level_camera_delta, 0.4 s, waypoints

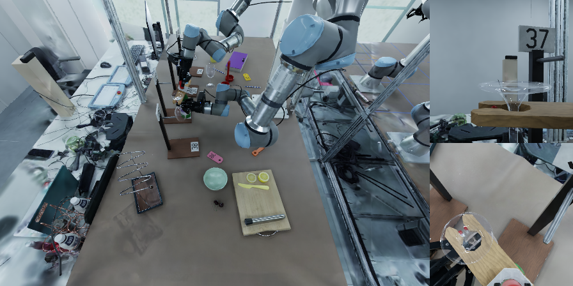R -193 711 982, -27 94 -20, -60 0 80, 27. L -215 804 897, -99 0 17, 17 0 99, 10. Camera 996, 2 80 59, 100 -2 0

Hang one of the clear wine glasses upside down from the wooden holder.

R500500500500500500473 L502507503500500500490
